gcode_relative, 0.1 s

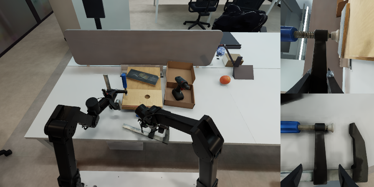R 313 -80 58, 32 -15 -94, -35 -94 3, 56. L 498 157 164, 81 -58 4, 0 -6 -100, 25. Camera -100 -12 826, 66 2 -75, 2 -100 -1

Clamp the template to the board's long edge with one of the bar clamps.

T1 G91 G1 X0.0 Y0.0 Z0.0 A0.0 B0.0 C0.0 S55.6
T2 G91 G1 X0.0 Y-0.7 Z-1.8 A0.1 B-0.9 C0.0 S0.0
